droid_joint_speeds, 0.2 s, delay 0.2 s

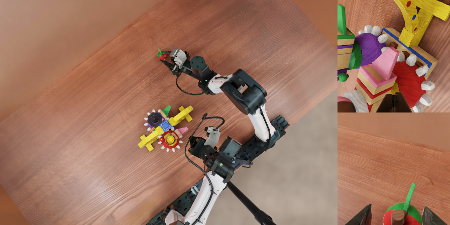R joints 6 131 58 58 -15 -4, 540 -141 66, 89 36 -26, 38 -93 0, 41. L joints -73 90 63 -53 -42 1, 199 -3 164, 69 8 -72, -67 -33 -67, 0. Camera 253 65 1273, 7 -6 -100, -61 -79 0

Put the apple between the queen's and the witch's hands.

[-0.02, -0.02, 0.02, -0.09, -0.05, 0.00, 1.00, 0.00, 0.00, 0.00, 0.00, 0.00, 0.00, 1.00]
